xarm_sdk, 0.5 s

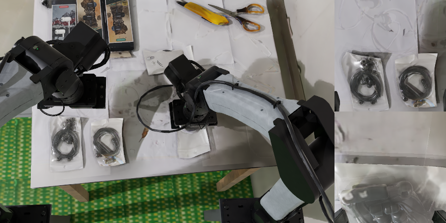R 242 -139 18, 0 1 -100, 7 -100 -1, 68. L 259 130 151, 16 0 -99, -1 -100 0, 89. Camera 2 -5 849, 31 -9 -95, -3 -100 8
right.set_servo_cartesian([242.0, -139.5, 18.2, -179.6, 0.2, 3.8])
right.set_gripper_position(589)
left.set_servo_cartesian([259.2, 129.8, 151.5, 179.9, -8.9, -0.3])
left.set_gripper_position(773)

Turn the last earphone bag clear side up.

right.set_servo_cartesian([241.5, -139.8, 28.5, -179.9, 0.6, 3.8])
right.set_gripper_position(766)
left.set_servo_cartesian([259.4, 129.7, 151.5, 179.9, -9.0, -0.3])
left.set_gripper_position(781)
